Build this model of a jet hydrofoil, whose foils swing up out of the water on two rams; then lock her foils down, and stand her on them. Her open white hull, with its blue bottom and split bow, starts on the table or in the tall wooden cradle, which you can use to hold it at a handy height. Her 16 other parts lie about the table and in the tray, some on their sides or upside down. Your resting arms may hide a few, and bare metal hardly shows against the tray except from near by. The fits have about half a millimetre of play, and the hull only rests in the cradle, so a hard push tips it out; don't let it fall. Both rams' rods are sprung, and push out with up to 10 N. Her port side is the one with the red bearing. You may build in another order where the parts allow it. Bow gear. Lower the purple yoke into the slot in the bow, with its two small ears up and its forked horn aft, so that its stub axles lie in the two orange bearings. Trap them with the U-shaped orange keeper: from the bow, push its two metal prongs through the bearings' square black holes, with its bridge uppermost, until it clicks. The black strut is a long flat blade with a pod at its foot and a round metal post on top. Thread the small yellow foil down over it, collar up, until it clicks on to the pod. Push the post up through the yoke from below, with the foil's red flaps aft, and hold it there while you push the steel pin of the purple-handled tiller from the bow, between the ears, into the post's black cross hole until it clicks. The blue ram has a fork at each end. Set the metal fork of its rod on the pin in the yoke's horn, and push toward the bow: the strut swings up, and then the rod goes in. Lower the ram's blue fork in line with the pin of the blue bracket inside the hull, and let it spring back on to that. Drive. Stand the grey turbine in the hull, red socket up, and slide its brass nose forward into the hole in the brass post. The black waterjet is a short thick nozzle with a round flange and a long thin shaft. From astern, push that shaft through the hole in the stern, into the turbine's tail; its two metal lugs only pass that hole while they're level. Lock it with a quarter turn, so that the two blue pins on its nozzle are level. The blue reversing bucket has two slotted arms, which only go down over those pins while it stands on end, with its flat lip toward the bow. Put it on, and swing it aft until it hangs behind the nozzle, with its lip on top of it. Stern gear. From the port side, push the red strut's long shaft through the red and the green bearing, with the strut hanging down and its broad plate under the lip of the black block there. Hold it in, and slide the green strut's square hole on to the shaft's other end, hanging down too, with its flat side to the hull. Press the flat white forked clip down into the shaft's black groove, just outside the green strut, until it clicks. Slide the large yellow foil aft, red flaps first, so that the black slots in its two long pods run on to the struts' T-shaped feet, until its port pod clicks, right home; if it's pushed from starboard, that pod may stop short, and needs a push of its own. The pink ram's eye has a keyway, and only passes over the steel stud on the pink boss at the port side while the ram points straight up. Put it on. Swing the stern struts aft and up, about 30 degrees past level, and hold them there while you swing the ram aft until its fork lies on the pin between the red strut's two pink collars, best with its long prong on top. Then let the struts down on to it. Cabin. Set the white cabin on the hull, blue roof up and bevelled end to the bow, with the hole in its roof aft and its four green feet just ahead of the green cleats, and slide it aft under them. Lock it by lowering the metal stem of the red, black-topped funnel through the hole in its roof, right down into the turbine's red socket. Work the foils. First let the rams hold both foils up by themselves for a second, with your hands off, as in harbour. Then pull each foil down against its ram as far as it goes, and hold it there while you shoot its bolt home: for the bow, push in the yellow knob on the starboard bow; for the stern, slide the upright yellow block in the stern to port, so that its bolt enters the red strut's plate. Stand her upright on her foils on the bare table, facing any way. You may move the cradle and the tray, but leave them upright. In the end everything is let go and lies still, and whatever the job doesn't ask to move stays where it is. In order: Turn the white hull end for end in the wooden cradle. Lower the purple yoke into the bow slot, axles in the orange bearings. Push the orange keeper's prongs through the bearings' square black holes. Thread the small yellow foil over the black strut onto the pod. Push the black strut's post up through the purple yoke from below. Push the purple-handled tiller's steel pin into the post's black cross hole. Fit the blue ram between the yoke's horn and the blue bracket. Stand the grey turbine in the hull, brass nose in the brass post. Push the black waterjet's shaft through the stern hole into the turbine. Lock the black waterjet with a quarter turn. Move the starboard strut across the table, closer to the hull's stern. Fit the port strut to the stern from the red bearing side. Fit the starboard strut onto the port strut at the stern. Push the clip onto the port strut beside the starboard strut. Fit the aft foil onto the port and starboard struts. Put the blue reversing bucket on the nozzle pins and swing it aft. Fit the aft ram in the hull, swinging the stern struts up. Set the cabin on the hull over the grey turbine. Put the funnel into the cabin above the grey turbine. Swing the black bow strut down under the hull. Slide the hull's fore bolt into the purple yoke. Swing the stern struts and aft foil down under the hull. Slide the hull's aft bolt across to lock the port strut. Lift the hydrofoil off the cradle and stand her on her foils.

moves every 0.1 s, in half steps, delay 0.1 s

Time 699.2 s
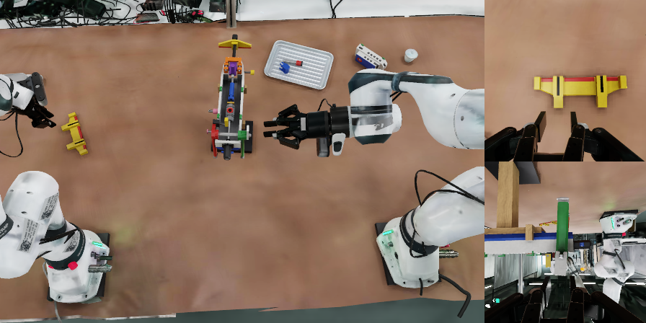C565 R515731386403524503496498400030e632633317 L328786426524597510540500408037e334644334

L500504511
L501504508
L502502506
hold
